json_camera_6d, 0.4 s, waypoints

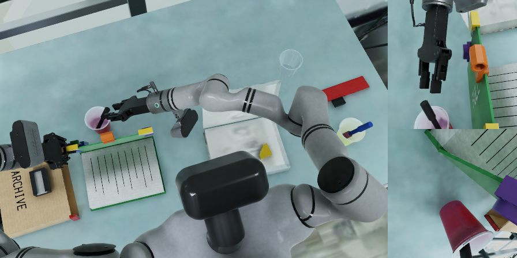R -219 -49 1143, -84 13 52, -35 61 -71, 40. L -315 50 1052, 50 -6 87, 23 97 -7, 13. Camera 1194, 0 -36 -93
{"right": {"position": [-0.219, -0.049, 1.143], "rotation": [0.410, 0.780, 0.473, -0.349, 0.614, -0.708], "gripper": 0.040}, "left": {"position": [-0.315, 0.050, 1.052], "rotation": [0.838, -0.230, -0.495, 0.227, 0.972, -0.066], "gripper": 0.013}}

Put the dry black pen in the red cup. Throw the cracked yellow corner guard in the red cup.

{"right": {"position": [-0.186, -0.044, 1.071], "rotation": [0.073, 0.986, -0.148, -0.615, -0.072, -0.785], "gripper": 0.040}, "left": {"position": [-0.315, 0.050, 1.052], "rotation": [0.839, -0.229, -0.494, 0.226, 0.972, -0.066], "gripper": 0.000}}
